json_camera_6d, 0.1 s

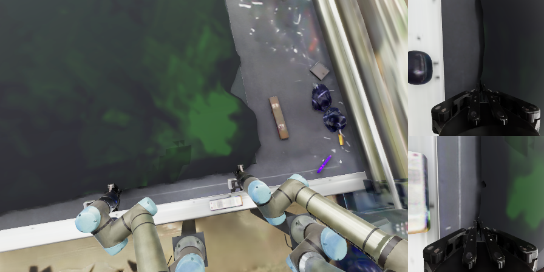R 177 201 1018, -11 -4 99, -12 -99 -6, 9. L -425 280 953, -11 -4 99, -13 -99 -5, 9. Camera 1057, 8 -20 -98
{"right": {"position": [0.177, 0.201, 1.018], "rotation": [-0.986, 0.127, -0.108, -0.122, -0.991, -0.059], "gripper": 0.009}, "left": {"position": [-0.425, 0.280, 0.953], "rotation": [-0.986, 0.134, -0.104, -0.129, -0.990, -0.050], "gripper": 0.009}}

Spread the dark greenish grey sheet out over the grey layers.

{"right": {"position": [0.171, 0.178, 1.034], "rotation": [-0.986, 0.127, -0.111, -0.123, -0.991, -0.045], "gripper": 0.000}, "left": {"position": [-0.432, 0.255, 0.969], "rotation": [-0.985, 0.133, -0.107, -0.129, -0.991, -0.042], "gripper": 0.000}}
